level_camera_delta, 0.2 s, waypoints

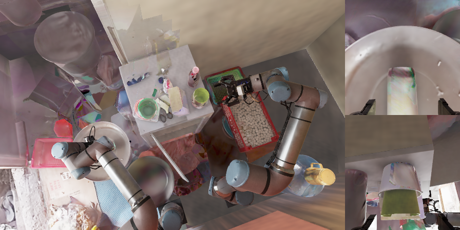R 215 957 367, -89 44 -12, 11 -4 -99, 87. L -433 1243 131, 25 96 12, 31 4 -95, 88. Camera 1705, 0 96 26, 100 0 0

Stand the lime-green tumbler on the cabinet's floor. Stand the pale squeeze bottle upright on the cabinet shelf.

R499499505502500500501 L496504501500499500500
